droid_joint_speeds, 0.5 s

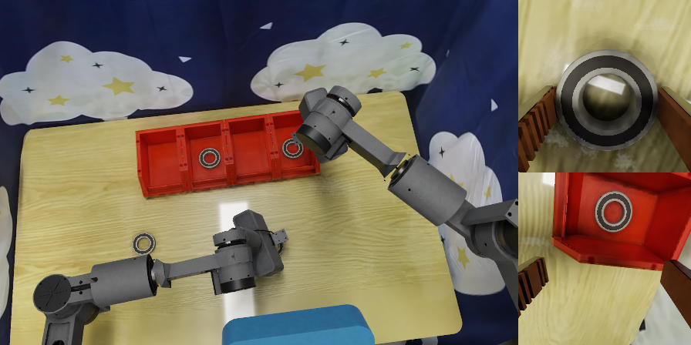R joints 32 103 -31 -92 -86 122, 534 -136 144, 22 2 -97, 95 21 22, 68. L joints -15 94 -81 -78 72 -12, 321 -16 19, 8 -29 -95, -96 -27 0, 54. Camera 145 35 1051, 33 -4 -94, -12 -99 0

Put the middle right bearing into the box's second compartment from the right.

[0.00, 0.00, 0.00, 0.00, 0.00, 0.00, 0.00, -0.31, -0.01, 0.20, -0.08, -0.02, 0.09, 0.41]
